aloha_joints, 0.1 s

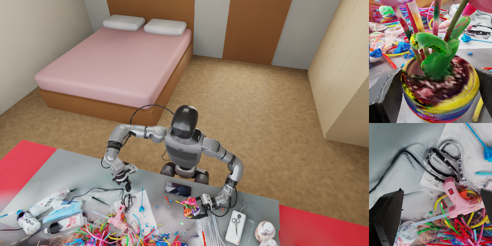R joints -94 -89 94 6 -7 -51 61, 248 -256 141, 5 -2 -100, 42 91 0, 79. L joints -3 57 -32 7 -45 -33 -35, 246 106 75, 54 -83 -9, -84 -55 0, 70. Camera 664 195 1141, -67 -20 -71, -28 96 0
[-0.049, 1.000, -0.553, 0.114, -0.779, -0.568, -0.604, 0.88, -1.634, -1.551, 1.641, 0.112, -0.125, -0.893, 1.061, 0.98]

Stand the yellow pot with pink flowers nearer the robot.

[-0.046, 0.997, -0.552, 0.123, -0.779, -0.570, -0.624, 0.37, -1.634, -1.551, 1.641, 0.112, -0.125, -0.893, 1.061, 1.00]
